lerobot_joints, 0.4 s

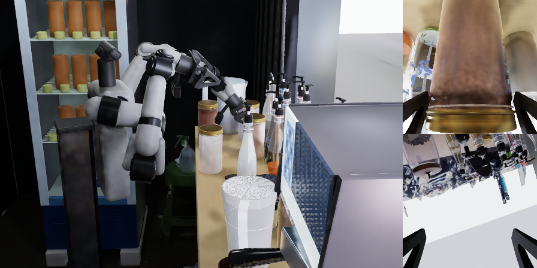R joints 14 68 111 -140 26 -48 -92, 279 -244 419, 93 3 -38, 9 95 30, 89. L joints 42 163 83 -104 -21 -28 -31, 549 9 151, 61 -22 -77, 34 94 1, 89. Camera -304 -1635 767, 34 87 -34, 93 -36 0
{"right_j1.pos": 14.4, "right_j2.pos": 68.4, "right_j3.pos": 111.4, "right_j4.pos": -140.3, "right_j5.pos": 25.8, "right_j6.pos": -47.7, "right_j7.pos": -92.2, "right_grip.pos": 99, "left_j1.pos": 42.0, "left_j2.pos": 163.2, "left_j3.pos": 83.1, "left_j4.pos": -104.2, "left_j5.pos": -20.9, "left_j6.pos": -27.8, "left_j7.pos": -31.3, "left_grip.pos": 99}

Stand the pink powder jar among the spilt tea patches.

{"right_j1.pos": 14.4, "right_j2.pos": 68.4, "right_j3.pos": 111.4, "right_j4.pos": -140.3, "right_j5.pos": 25.8, "right_j6.pos": -47.7, "right_j7.pos": -92.2, "right_grip.pos": 99, "left_j1.pos": 42.4, "left_j2.pos": 164.0, "left_j3.pos": 82.5, "left_j4.pos": -103.4, "left_j5.pos": -21.1, "left_j6.pos": -28.1, "left_j7.pos": -30.3, "left_grip.pos": 67}
